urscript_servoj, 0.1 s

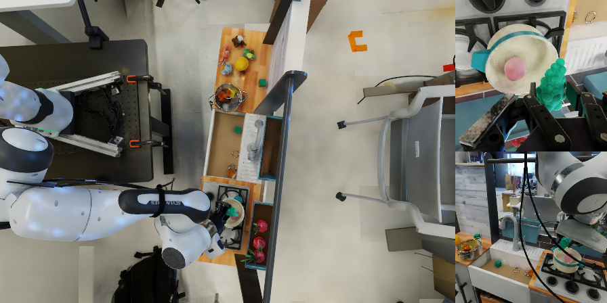R joints -49 58 18 -84 18 153 -44, 655 -395 161, 41 15 -90, 16 96 23, 40. Camera 660 -190 1092, 0 4 -100, 100 -2 0
servoj([-0.8617, 1.0189, 0.3156, -1.4591, 0.3138, 2.6738, -0.7717])
rq_move(134)

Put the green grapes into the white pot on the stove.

servoj([-0.8649, 1.0698, 0.3216, -1.3958, 0.3065, 2.6658, -0.8008])
rq_move(253)
